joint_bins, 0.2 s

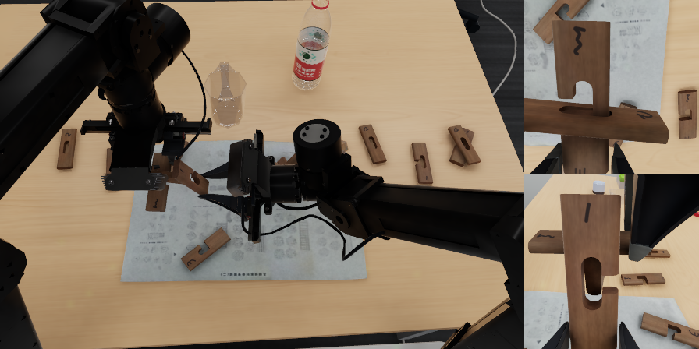R joints 39 97 46 32 -44 -25, 277 55 138, 11 97 -23, 99 -8 13, 28. L joints -28 110 114 -93 4 157, 308 123 176, -7 -7 -100, 9 99 -7, 28. Camera -1 4 704, 46 -5 -88, -5 -100 3

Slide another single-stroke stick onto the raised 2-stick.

127 130 127 136 127 131 0 128 128 128 128 128 128 1
